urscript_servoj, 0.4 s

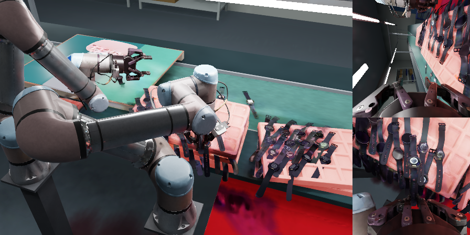R joints 47 -138 144 -96 -90 109, 218 -328 164, -1 1 -100, 47 -88 -1, 18. L joints 51 -75 135 -230 -107 -86, 482 -16 312, 55 -82 -16, -9 14 -99, 68. Camera -601 -525 940, 75 27 -61, 34 -94 0
servoj([0.8155, -2.4085, 2.5104, -1.6719, -1.5645, 1.9049]) # right
rq_move(202) # right
servoj([0.8850, -1.3016, 2.3478, -4.0089, -1.8715, -1.5094]) # left
rq_move(57) # left

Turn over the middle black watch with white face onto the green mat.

servoj([0.8111, -2.4199, 2.3818, -1.5335, -1.5644, 1.9006]) # right
rq_move(255) # right
servoj([0.7664, -1.2150, 2.3595, -4.2854, -1.7728, -1.5572]) # left
rq_move(56) # left
